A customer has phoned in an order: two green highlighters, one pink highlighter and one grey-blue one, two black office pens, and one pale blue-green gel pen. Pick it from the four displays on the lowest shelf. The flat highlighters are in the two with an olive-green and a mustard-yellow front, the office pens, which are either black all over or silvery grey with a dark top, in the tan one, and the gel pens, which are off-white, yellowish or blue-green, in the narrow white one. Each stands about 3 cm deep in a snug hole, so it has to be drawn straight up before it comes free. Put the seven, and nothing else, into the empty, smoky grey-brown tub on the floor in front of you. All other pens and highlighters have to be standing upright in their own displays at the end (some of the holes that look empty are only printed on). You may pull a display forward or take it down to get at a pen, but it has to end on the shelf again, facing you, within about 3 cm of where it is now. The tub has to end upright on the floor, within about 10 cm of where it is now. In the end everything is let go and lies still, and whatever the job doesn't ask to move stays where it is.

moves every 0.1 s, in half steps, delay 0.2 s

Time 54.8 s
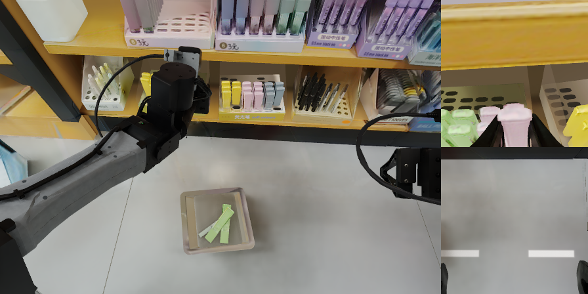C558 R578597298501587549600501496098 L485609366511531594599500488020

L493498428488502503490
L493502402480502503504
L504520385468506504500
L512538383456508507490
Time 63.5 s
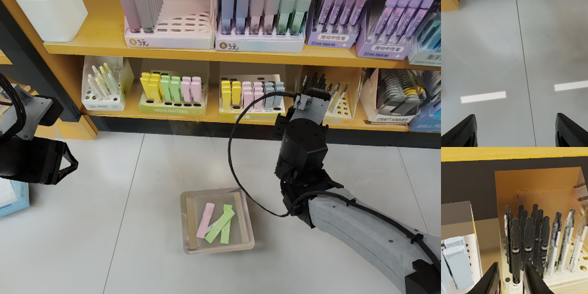C558 R548614352531508595595500469020 L427605307508591540598499482059

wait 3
R505504510
R509506519
R514508531
R515510535
R513506535
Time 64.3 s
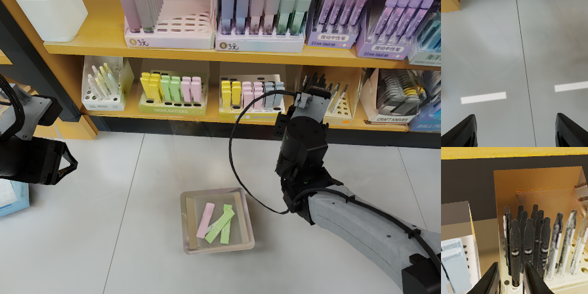C558 R549614354531508595595500469020 L427605307508591540598499482059

R510504533
R506500528
R504500524
R501498520
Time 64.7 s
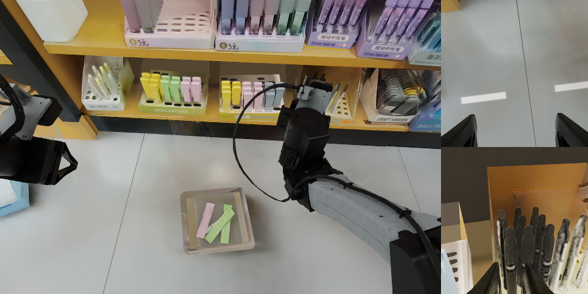C558 R552616360532509594595499468020 L427605307508591540598499482059

R503500518
R503500516
R503502516
R501502510
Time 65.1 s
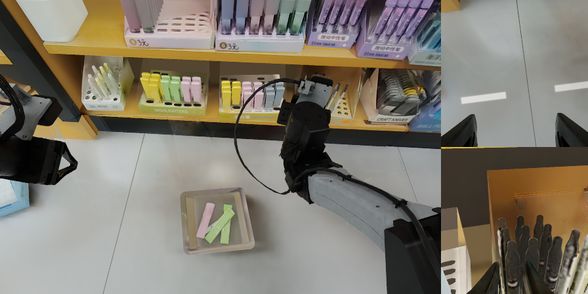C558 R552616363531508595595500469020 L427605307508591540598499482059

R500504504
R500504500
R500504500
R500504500
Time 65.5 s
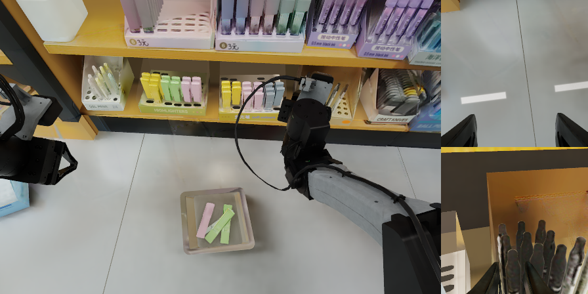C558 R553616365531508595595500469020 L427605307508591540598499482059

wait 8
R500502500498498498487
R502502500498498498487
R502502500500498500494
hold
hold
